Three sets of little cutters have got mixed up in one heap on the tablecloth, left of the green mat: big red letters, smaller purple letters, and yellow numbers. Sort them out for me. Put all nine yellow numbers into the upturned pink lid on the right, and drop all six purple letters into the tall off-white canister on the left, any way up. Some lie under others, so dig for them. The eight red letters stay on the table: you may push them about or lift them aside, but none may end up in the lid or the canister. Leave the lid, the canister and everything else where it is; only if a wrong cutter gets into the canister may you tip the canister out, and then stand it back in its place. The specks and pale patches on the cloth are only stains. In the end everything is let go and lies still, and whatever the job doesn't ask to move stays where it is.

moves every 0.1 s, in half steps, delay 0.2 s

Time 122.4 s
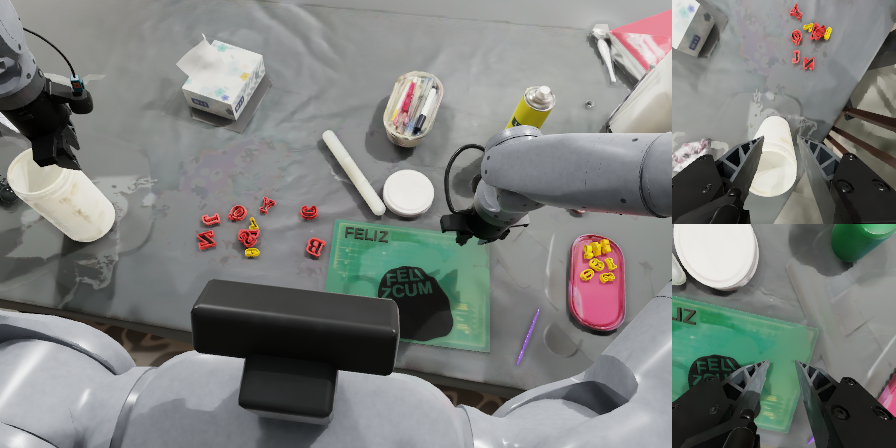C565 R555703336499600501599501511029e588579295 L399661352500600500528500404039e397556287

R361508516498486500500
R361508518500488500500
R361506518500488500500e419542542
R359506516500486500500e420550536
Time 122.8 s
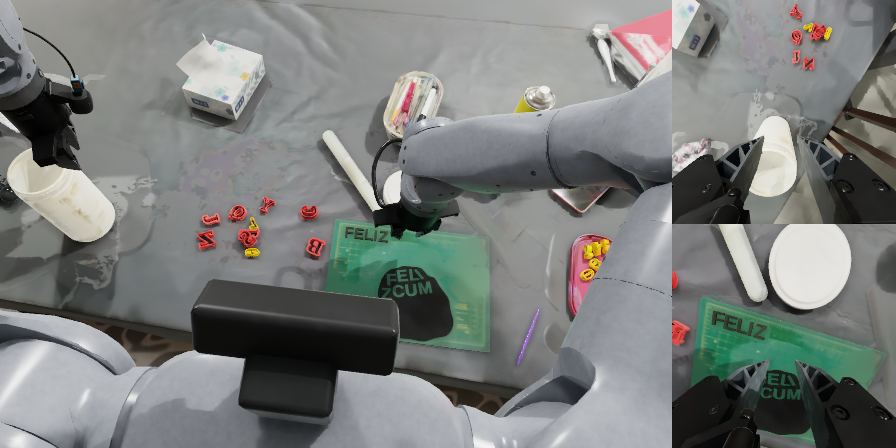C565 R527704340499600501598501518029e571584306 L399661352500600500528500404039e397556287

R357508515498488500500
R358510512498488500500
R357508517500488502500e405560516
R359508514500488500500e406570506
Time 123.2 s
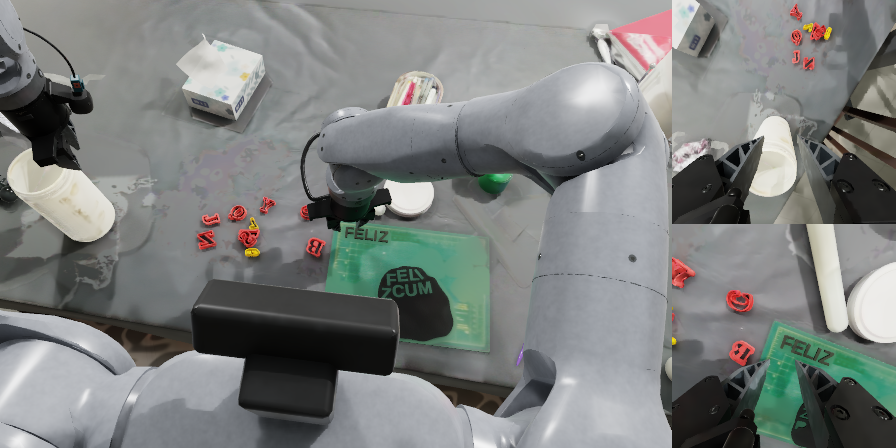C565 R500705344500600500597500525029e553592312 L399661352500600500528500404039e397556287

R356510511498490502500
R364516508498492502500
R376522510500494502500e389576470
R412522505e423570469
